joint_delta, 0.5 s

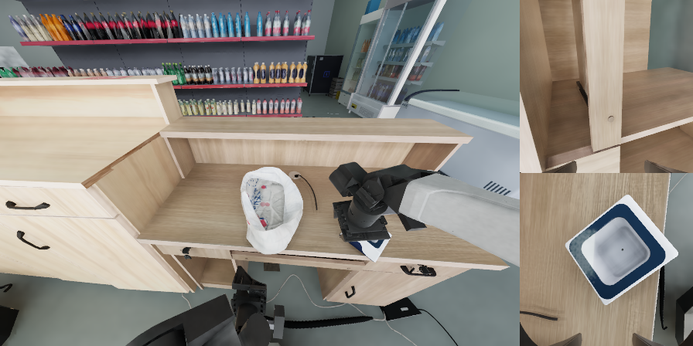R joints 22 125 109 -63 24 108, 459 -174 77, 32 -31 -90, -95 -9 -30, 56. L joints -51 149 44 73 -47 67, 353 136 -101, 94 0 -35, -35 1 -94, 73. Camera 185 42 493, 78 7 -62, 8 -100 -2

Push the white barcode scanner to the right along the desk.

R466516433596505489499 L500500500500500500501
